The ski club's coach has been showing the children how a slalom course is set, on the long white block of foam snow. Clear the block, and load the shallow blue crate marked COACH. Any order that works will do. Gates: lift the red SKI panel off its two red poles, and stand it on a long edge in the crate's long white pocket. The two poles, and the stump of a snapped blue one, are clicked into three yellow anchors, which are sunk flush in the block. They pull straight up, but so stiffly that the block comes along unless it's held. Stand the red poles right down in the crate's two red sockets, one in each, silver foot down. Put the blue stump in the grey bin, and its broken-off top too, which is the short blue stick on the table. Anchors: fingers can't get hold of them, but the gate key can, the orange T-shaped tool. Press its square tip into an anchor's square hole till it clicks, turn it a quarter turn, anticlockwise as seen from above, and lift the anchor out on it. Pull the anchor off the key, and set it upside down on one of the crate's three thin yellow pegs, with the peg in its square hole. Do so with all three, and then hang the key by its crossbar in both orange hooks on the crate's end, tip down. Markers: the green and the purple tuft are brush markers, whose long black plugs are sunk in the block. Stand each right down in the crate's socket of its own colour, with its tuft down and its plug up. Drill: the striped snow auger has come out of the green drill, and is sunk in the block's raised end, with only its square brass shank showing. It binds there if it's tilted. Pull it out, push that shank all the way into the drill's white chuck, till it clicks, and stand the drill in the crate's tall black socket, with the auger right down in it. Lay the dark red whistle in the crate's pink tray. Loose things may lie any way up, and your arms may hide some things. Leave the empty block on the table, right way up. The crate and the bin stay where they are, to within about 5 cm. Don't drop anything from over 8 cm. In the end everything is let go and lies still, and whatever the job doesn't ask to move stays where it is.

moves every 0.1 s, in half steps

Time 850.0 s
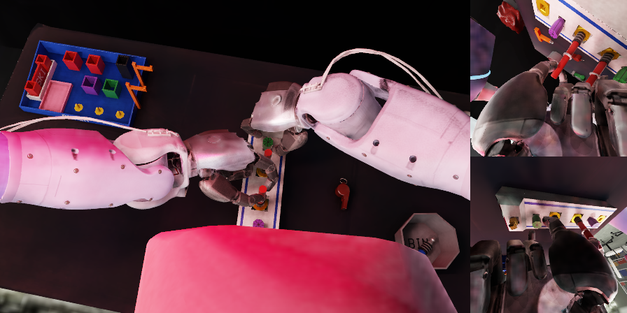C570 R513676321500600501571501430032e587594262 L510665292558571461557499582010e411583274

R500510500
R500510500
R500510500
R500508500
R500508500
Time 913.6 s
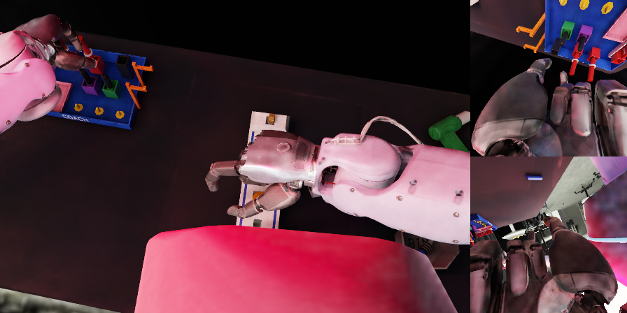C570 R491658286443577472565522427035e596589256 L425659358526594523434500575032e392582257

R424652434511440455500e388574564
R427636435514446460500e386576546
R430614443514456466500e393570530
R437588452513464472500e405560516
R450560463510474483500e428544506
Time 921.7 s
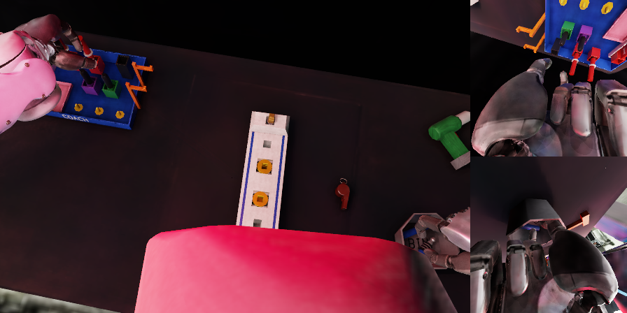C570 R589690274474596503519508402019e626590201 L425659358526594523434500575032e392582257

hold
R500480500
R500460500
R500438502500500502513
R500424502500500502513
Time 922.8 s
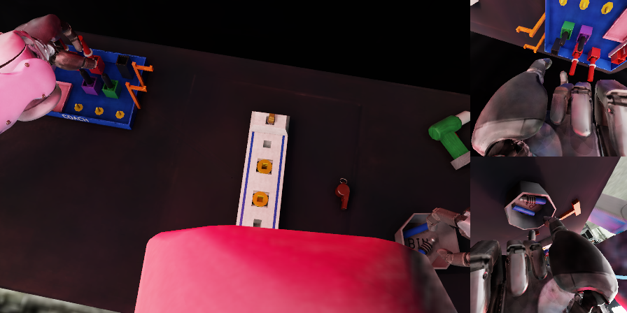C570 R589677274473596502520508402031e625591189 L425659359525594523434500575032e393582258

L536500514505514508500e516500516
L575498524511532513500e530500533
L614498530516548516500e545498545
L650502526518562520500e560500554
L682506513521574524500e575502560
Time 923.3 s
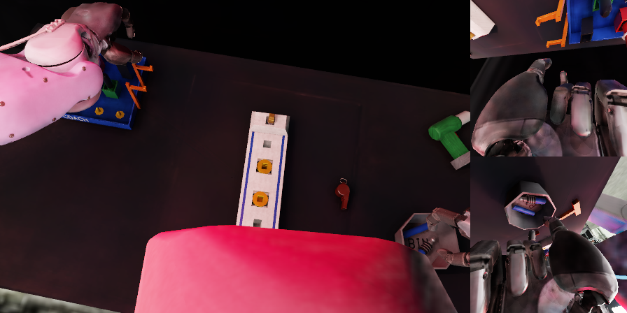C570 R589677274473596502520508402031e625591188 L453659365521594526472481594032e404582268

L708514492523584528500e589504561
L726524466521594530500e601508558
L732534435519600530500e612510550
L727542403519604530500e619510542
L710550377520606532500e624512531
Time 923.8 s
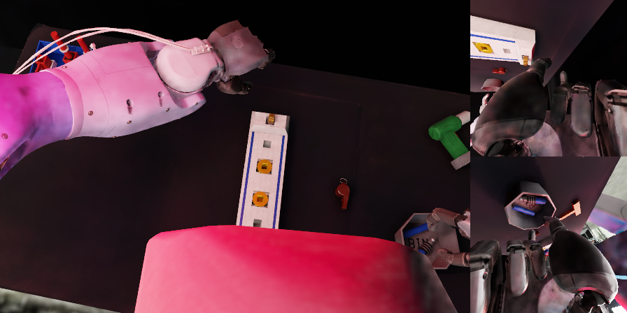C570 R589677274473596502520508402031e625591188 L512667349518595527563468571032e432584281

L686556361520604534500e623514519
L657558354518598534500e619516507
L627558356518592532500e612514496
L596552367517584530500e601512489
L572542386515572527500e587510485
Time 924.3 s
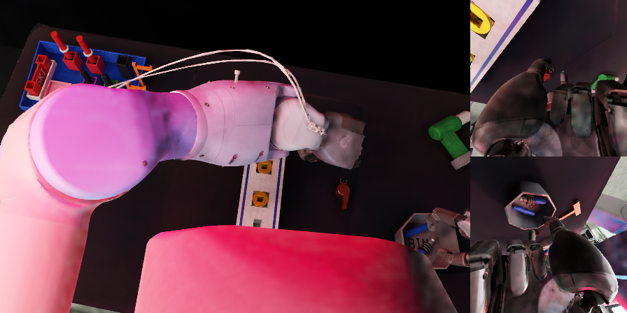C570 R589677274473596502520508402031e625591188 L546681313513594530599489492032e461587282

L553534410512556521500e569510483
L533524434510540515500e549508485
L518514462507524509500e529504491
L507506487502510504500e512502497
L502502496
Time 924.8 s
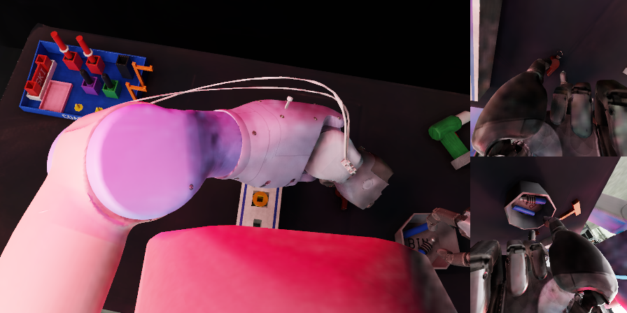C570 R589677274473596502520508402031e625591188 L552686301512594533594500467032e471589279

hold
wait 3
L500512500500500500508
L500524500500500500508
L502528500500500500505
L502528500e494540497
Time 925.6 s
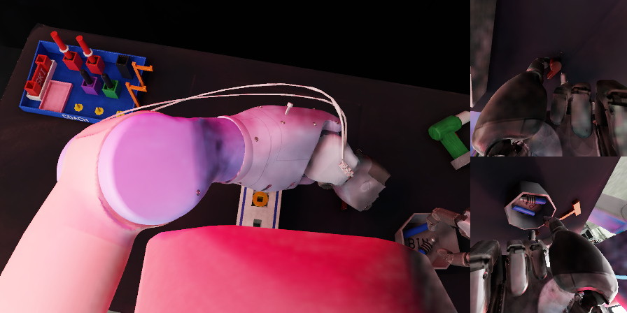C570 R589677274473596502520508402031e625591188 L553690301512594533594500466039e472592278

L500528500e492542497
L498528502
L500518500500502500496
L500512498
L500506500500500500462
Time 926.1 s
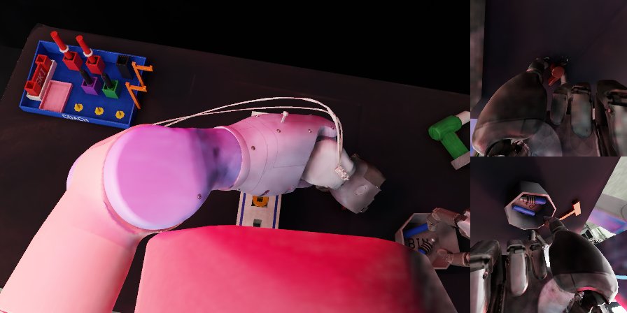C570 R589677274473596502520508402031e625591188 L553695301512594533594500466030e471598278

L500502500500500500463
L500500500500500500482
L500500500500500500482
L500500500500500500482
L500488500
L500476500
L498454504
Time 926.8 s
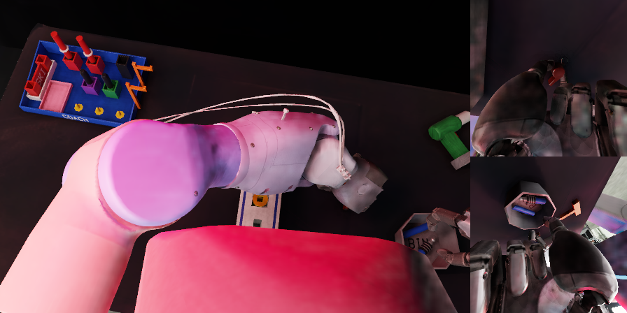C570 R589677274473596502520508402031e625591188 L553692301512594533594500466021e469595279

L498440502
L465436516
L430440526
L419440533
L419440531
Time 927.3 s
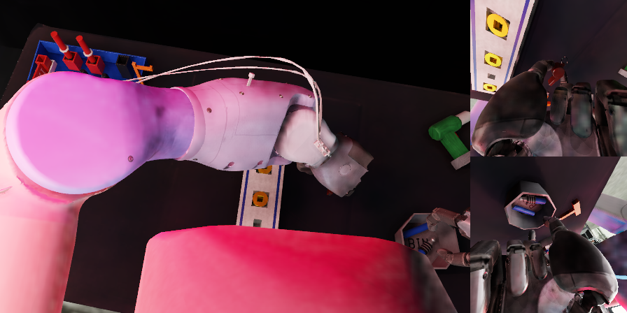C570 R589677274473596502520508402031e625591188 L539676305512594533594500466021e457582282

L454466519
L487492507
L500500500
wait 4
L495498511500492498490e494500501
L484490542497472494490e478498500
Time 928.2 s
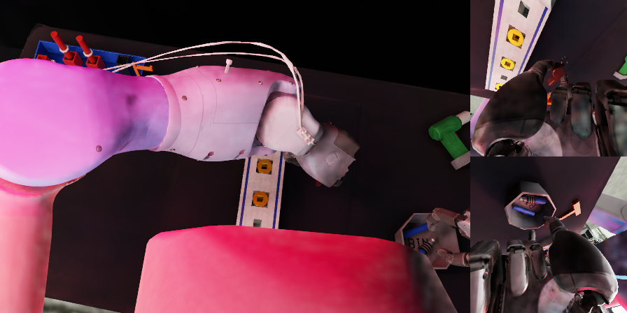C570 R589677274473596502520508402031e625591188 L535673309512594533596498471021e450579283

L463480584497446490490e458498501
L433472624497424486490e440496500
L393466650496406484490e423496496
L349466663496392484490e410496490
L306470658495382487490e406498482
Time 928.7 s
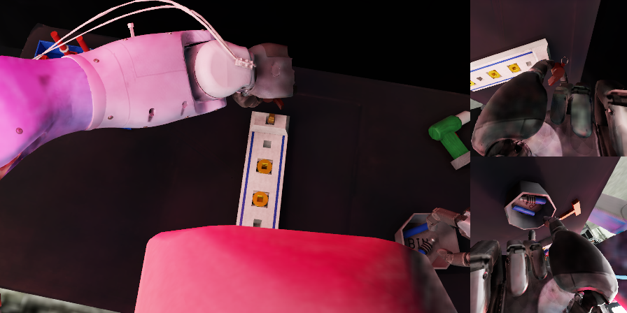C570 R589677274473596502520508402031e625591188 L507665345496595532584486552021e433578281

L267478636493380489490e403500474
L243486598489382493490e404500468
L233494557486388498490e409502461
L248502517484400500490e419504458
L277506486482412500490e431504459
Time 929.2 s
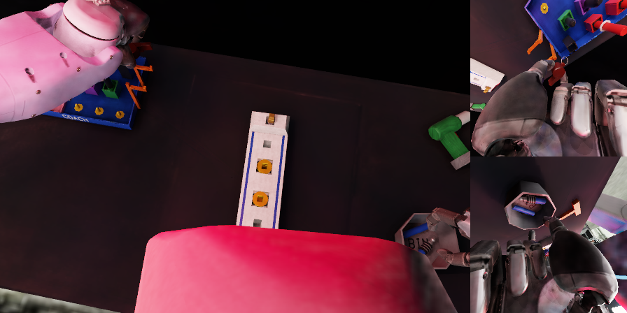C570 R589677274473596502520508402031e625591188 L441663362478597505498494600021e410578273

L319506465482428500490e444502462
L371506464486450500490e459502470
L427504476492472499490e476502482
L473500491496490500490e491500493
L494500499
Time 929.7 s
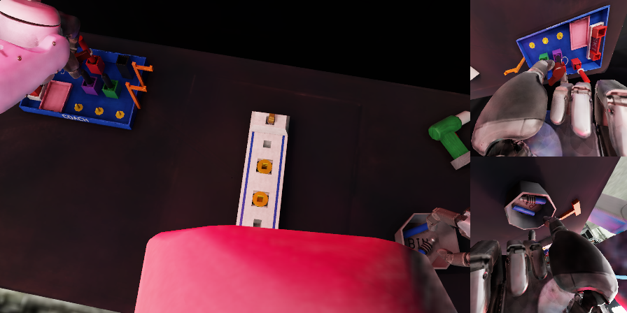C570 R589677274473596502520508402031e625591188 L418664356480597489467503594021e403580267

hold
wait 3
L474526499498488502490e507512505
L413582493497466512490e524538522
L372614486498452520490e537558528
L400586485498464518490e533552523
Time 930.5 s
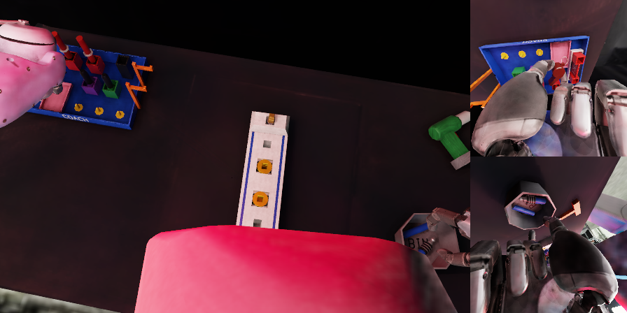C570 R589677274473596502520508402031e625591188 L399680355474595482444500583021e407586271

L461536492499486508490e515524510
L494506501
hold
hold
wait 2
L502512500
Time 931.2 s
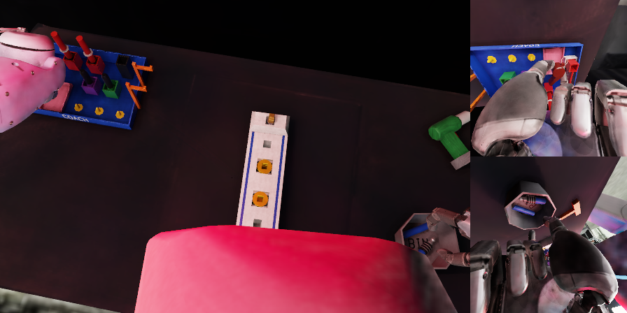C570 R589677274473596502520508402031e625591188 L396683354472594481441499581021e409589272

L502524498502498502490
L502530498
L502528500
L504528500
L502524498
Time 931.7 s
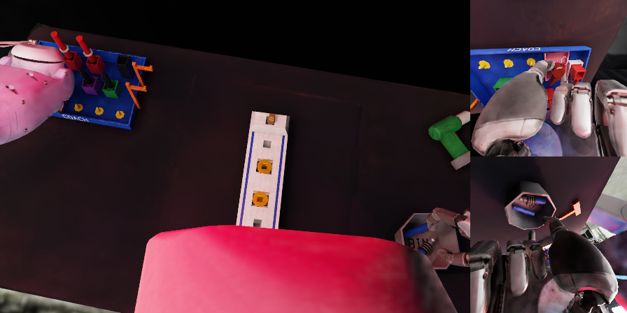C570 R589677274473596502520508402031e625591188 L397691354472594482441498581021e412594273

L502520498
L502518500e519508508
L500512502500500502514e515502508
L500502502500500502512
L500500500500500500511
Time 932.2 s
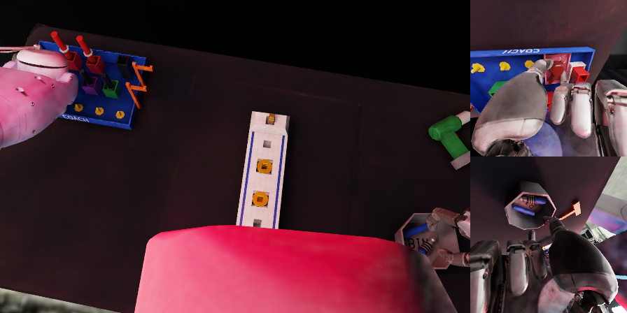C570 R589677274473596502520508402031e625591188 L396693354471594482441497580027e414595274

hold
hold
hold
L504486498
L504470498
L498430500500498500512
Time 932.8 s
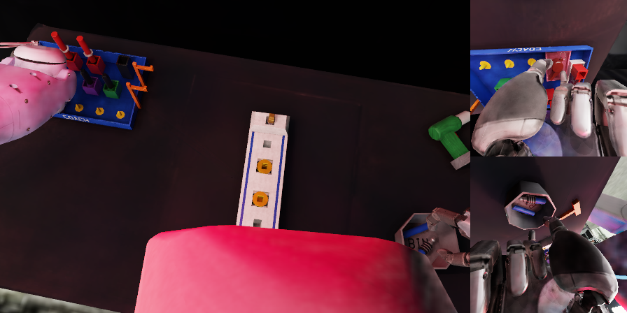C570 R589677274473596502520508402031e625591188 L398688354472594481441498581030e412591273

L496400500500498502512
L494388503502500502507
L496390500
L496438500e493454491
L496484500e506480501
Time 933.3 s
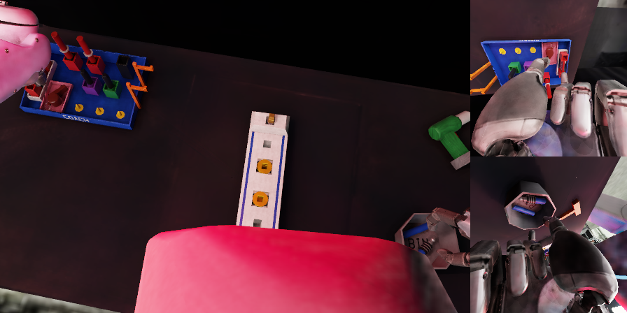C570 R589677274473596502520508402031e625591189 L397666354471594482441497580039e405576269

hold
hold
hold
R494502503500498498500e500500504
R481504506502494496500e502496518
R461508510503486494500e504492536
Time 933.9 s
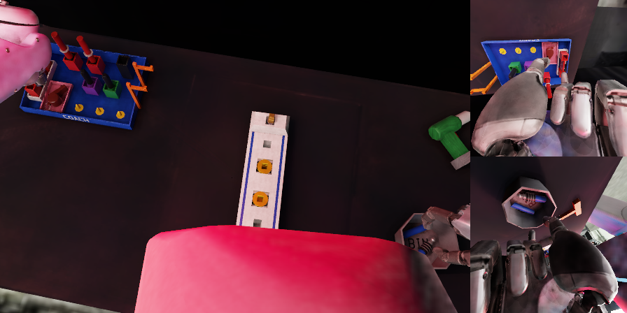C570 R586677275475597502523508403031e625590192 L397666354471594482441497580039e406576269

R443514512505478489500e504488554
R429516512506470485500e502484570
R420516509508466483500e497474585
R418516503510462481500e492468593
R417516491510460481500e482464598
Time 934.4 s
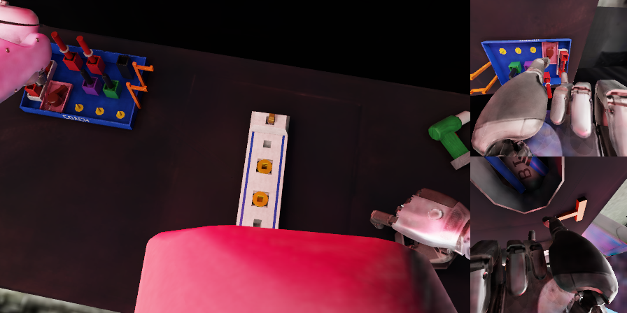C570 R566682276490599504552509415031e624584212 L397666354471594482441497581039e406576269

R421514480512458481500e473456601
R431514473512456481500e461450603
R444512464512454481500e450448598
R459510456512456481500e441444591
R473506455510458483500e432442582
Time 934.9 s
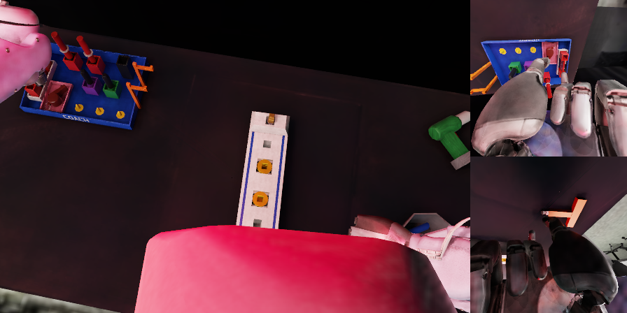C570 R550685267504599514583504444031e612571237 L397666354471594482441497581039e406576269

R489502453508462483500e427444572
R501500456508466483500e424446560
R512496459506468485500e423452551
R518494464503472488500e428456540
R519492472503478488500e435464529
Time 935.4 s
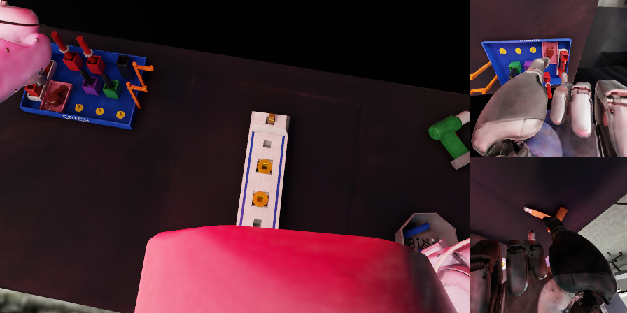C570 R552685256512597522595495471032e593558251 L397666354471594482441497581039e406576269

R518490478503484490500e446472522
R516492484501490494500e459480514
R509496491500494496500e477490507
R504498496e492496503
hold
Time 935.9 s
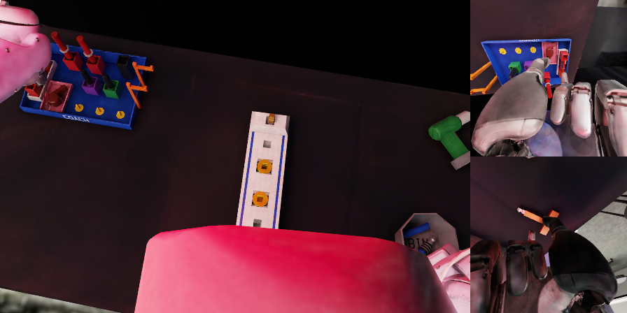C570 R555683253515596524597490477032e586555254 L397666354471594482441497581039e406576269

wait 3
R500512500
R500524502
R500528502
R500528500e517532506
R500528500e519534504
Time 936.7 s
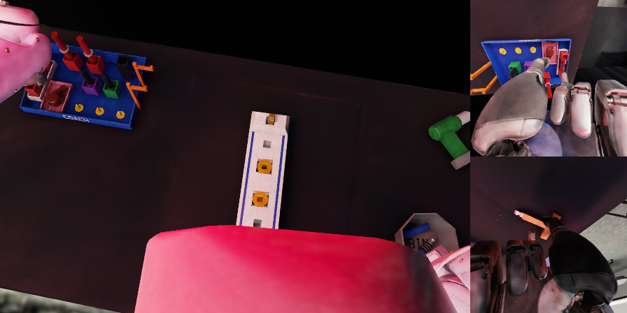C570 R555689253515596524597490477032e587560256 L397666354471594482441497581039e406576269

R500528500
R500528502
R500522502
R500514500500500502493
R500510500500500502493
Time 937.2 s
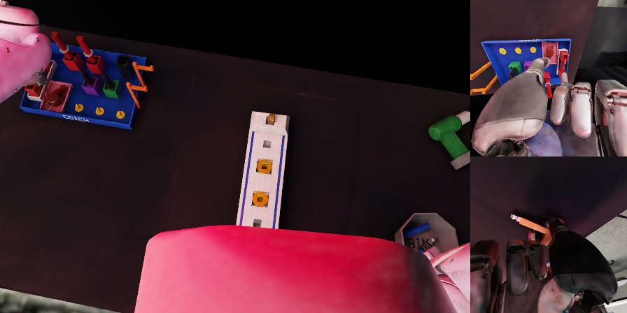C570 R555695253515596524597491478029e588566258 L397666354471594482441497581039e406576269

R500506500500500500471
R500502500500500500474
R500500502500500500490
R500500502500500500490
R500500500500500500490
R500488500
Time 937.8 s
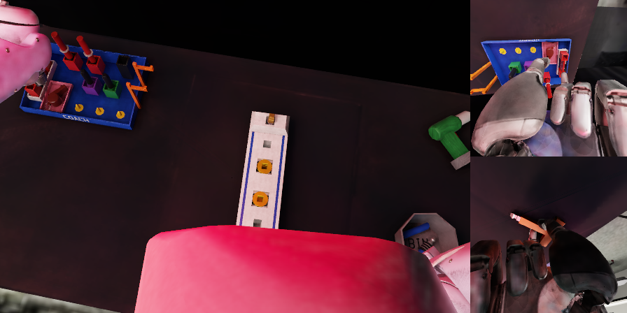C570 R555695253514596524597491478013e588566258 L397666354471594482441497581039e406576269

R500476500
R500456500
R500440500
R465438514
R432442525
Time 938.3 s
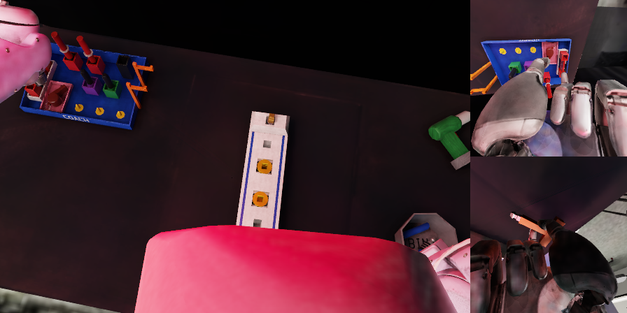C570 R550682255514596523597491477012e586554254 L397666354471594482441497581039e406576269

R423442528
R423442528
R458468517
R490492503
hold
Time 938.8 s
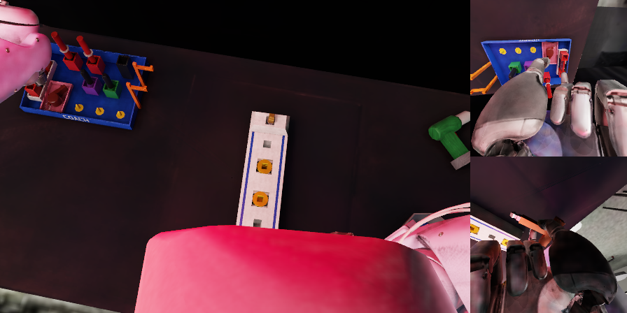C570 R538673259514596524597491478012e580547252 L397666354471594482441497581039e406576269

hold
R496502496498502500490e502504502
R480508486491506507490e509516507
R461514472481510514490e518534514
R442516462472516521490e528550519
R425514454465520528490e536564520
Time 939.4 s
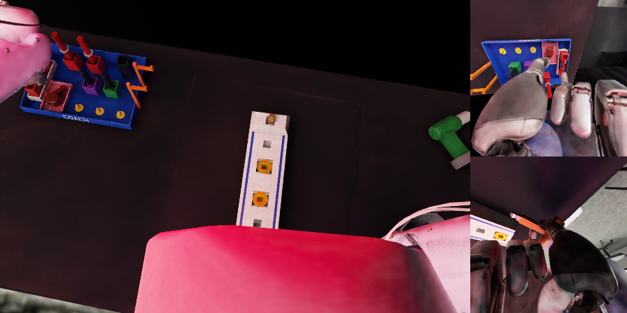C570 R528676253504600506595498469012e584555255 L397666354471594482441497581039e406576269

R412508451459524533490e540578518
R402498452452530537490e546590513
R399486461448536542490e547598505
R403474474446540544490e548602495
R411466491447544546490e548606483
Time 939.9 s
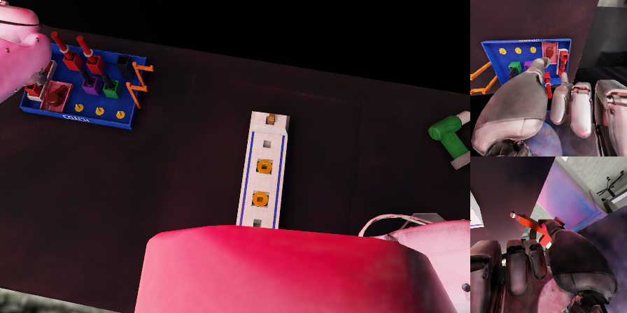C570 R502672243462586466578510438012e596580256 L397666354471594482441497581039e406576269

R425462514449548548490e547604471
R446464536451552546490e546600459
R467468552452554543491e543590449
R493476565458554541492e538578442
R516490573464554536492e534568438
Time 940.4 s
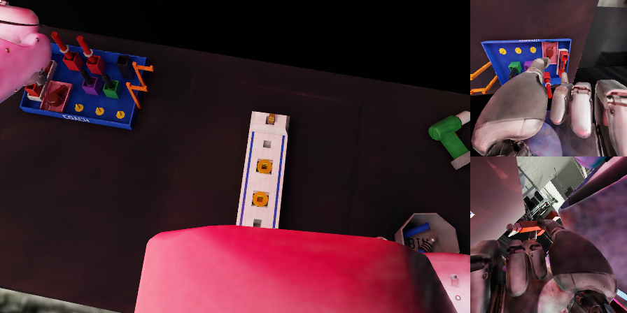C570 R493665256417545468535498407011e607604244 L397666354471594482441497581039e406576269

R536508573469554527492e530556438
R549518565474550521492e526542441
R554522555478542516492e521530448
R553522543483536510492e517522456
R543520530488526505492e513514468
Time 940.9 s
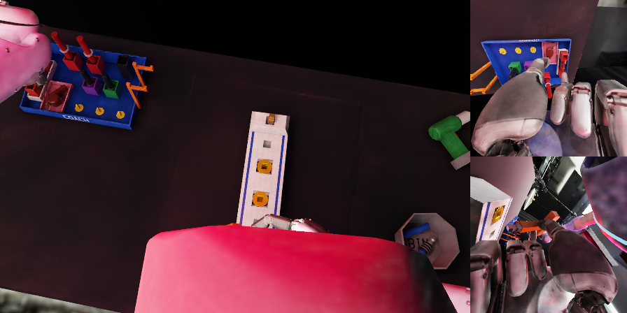C570 R506669271404526497498481402011e613613231 L397666354471594482441497581039e406576269

R526514515494514505492e506508483
R511504505498506502492e501502494
hold
hold
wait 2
L508504495500504496500e491502495
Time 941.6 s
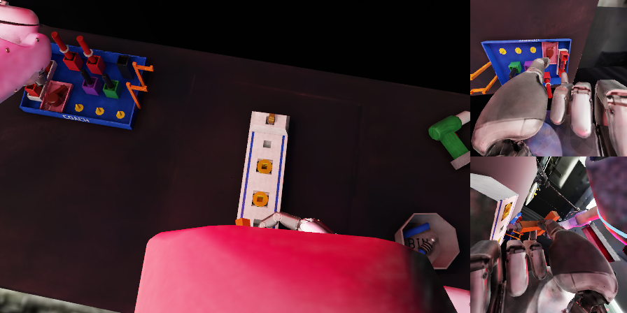C570 R508670272403525501494479402011e613614229 L397666353471594482441498581039e404576268

L527510485503514488500e469504477
L552508474510528479500e445506454
L571492470515536472500e433508437
L577470472521538474500e434510431
L570458478524532477500e447510435
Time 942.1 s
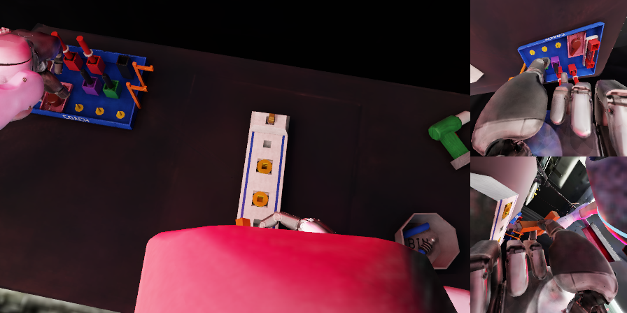C570 R508670272403525501494479402011e613614229 L414664347488599501467495594039e392578256

L545466487517520486500e467508457
L515484494506508495500e488504483
L502496500
hold
hold
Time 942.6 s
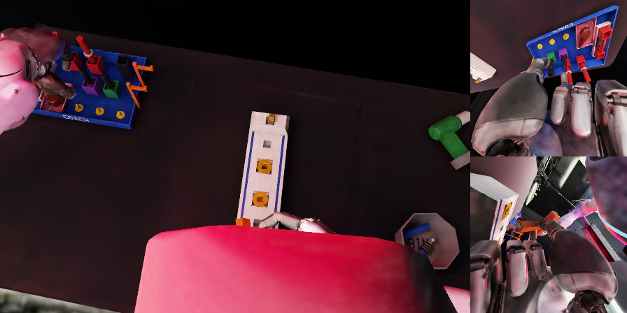C570 R508670272403525501494479402011e613614229 L418660346493600506472492596039e388579252

hold
L510504499502504498500e500502500
L536510498505514493500e500506502
L572516496511530489500e503514506
L605522487514544484500e503520508
L634524470516556480500e505524510
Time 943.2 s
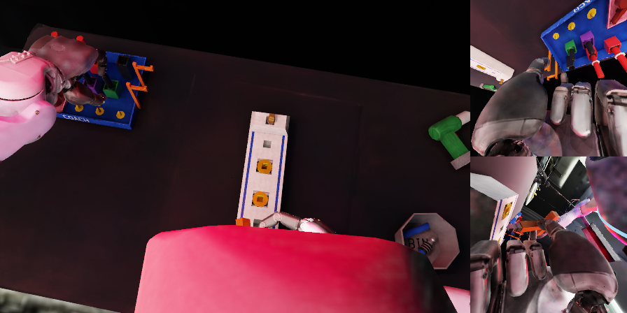C570 R508670272403525501494479402011e613614229 L437664344506599516498484599039e389582253

L655522447520568476500e505528510
L666516418521578474500e505534508
L665510388521584472500e507536505
L656502361521586468500e507538505
L638496338521586468500e506538503
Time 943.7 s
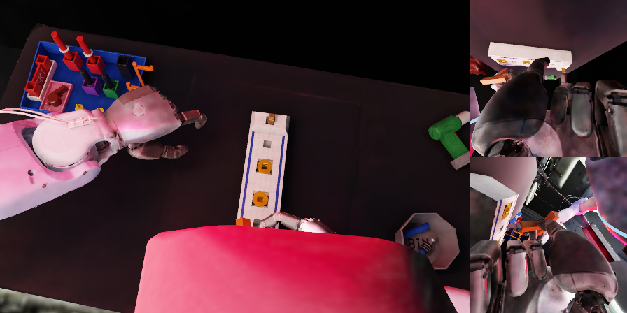C570 R508670272403525501494479402011e613614229 L480666315545588515558458569039e390591254

L610490329521582468500e506538499
L581486334521576470500e504536498
L554486349521566472500e504530496
L534486372518554476500e504526496
L520490405514540482500e502518496
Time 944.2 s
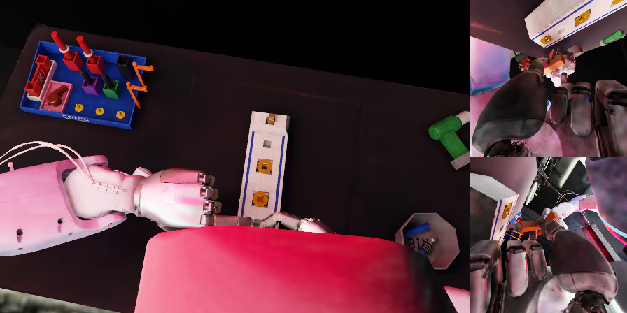C570 R508670272403525501494479402011e613614229 L496662276569572494572432516039e391599254

L508494447509522489500e502512498
L502498480502508496500e500504500
L502500496
hold
hold
